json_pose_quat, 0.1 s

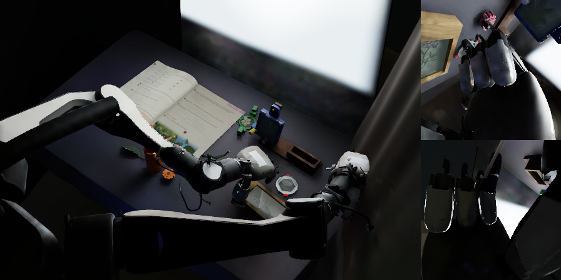R 544 -375 69, 18 36 -92, -98 9 -16, 53, tips 20 109 76, 23 31 83, 9 71 10, 26 66 -2, 39 65 -17. L 423 -167 25, -8 -50 -86, 99 -17 1, 87, tips 34 -121 79, 29 -6 84, 25 -66 19, 40 -65 2, 52 -63 -12. Camera -208 -462 1119, 51 36 -79, 58 -82 0
{"right": {"position": [0.544, -0.375, 0.069], "rotation": [0.194, -0.673, 0.711, 0.068], "gripper": 0.053, "thumb": [0.020, 0.109, 0.076], "index": [0.023, 0.031, 0.083], "middle": [0.009, 0.071, 0.010], "ring": [0.026, 0.066, -0.002], "little": [0.039, 0.065, -0.017]}, "left": {"position": [0.423, -0.167, 0.025], "rotation": [0.172, 0.739, 0.621, -0.196], "gripper": 0.087, "thumb": [0.034, -0.121, 0.079], "index": [0.029, -0.006, 0.084], "middle": [0.025, -0.066, 0.019], "ring": [0.040, -0.065, 0.002], "little": [0.052, -0.063, -0.012]}}

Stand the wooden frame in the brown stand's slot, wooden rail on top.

{"right": {"gripper": 0.060, "thumb": [0.020, 0.108, 0.076]}, "left": {"position": [0.420, -0.168, 0.021], "rotation": [0.167, 0.740, 0.622, -0.196], "gripper": 0.049, "thumb": [0.035, -0.115, 0.079], "index": [0.031, -0.011, 0.084]}}
